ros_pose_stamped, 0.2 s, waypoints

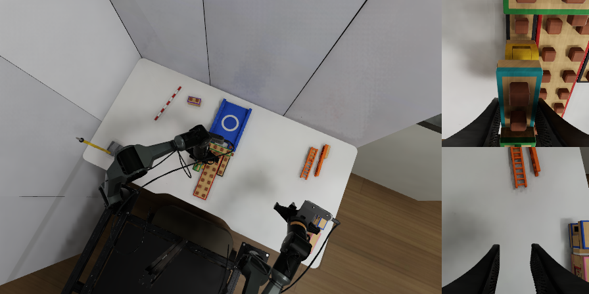R 251 -353 235, 53 -7 -85, -12 -99 0, 28. L 282 66 85, -25 -1 -97, 5 -100 0, 31. Camera 153 -96 1151, 20 10 -97, 42 -91 0
right_pose: {position: {x: 0.2511, y: -0.3526, z: 0.2354}, orientation: {x: 0.959, y: -0.057, z: 0.277, w: 0.019}}
right_gripper: {position: 0.0276}
left_pose: {position: {x: 0.2821, y: 0.0656, z: 0.0850}, orientation: {x: 0.991, y: 0.023, z: -0.128, w: 0.003}}
left_gripper: {position: 0.0309}

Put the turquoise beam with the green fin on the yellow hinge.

right_pose: {position: {x: 0.2511, y: -0.3524, z: 0.2354}, orientation: {x: 0.959, y: -0.058, z: 0.277, w: 0.018}}
right_gripper: {position: 0.0282}
left_pose: {position: {x: 0.2778, y: 0.0616, z: 0.0792}, orientation: {x: 0.991, y: 0.024, z: -0.129, w: 0.003}}
left_gripper: {position: 0.0000}
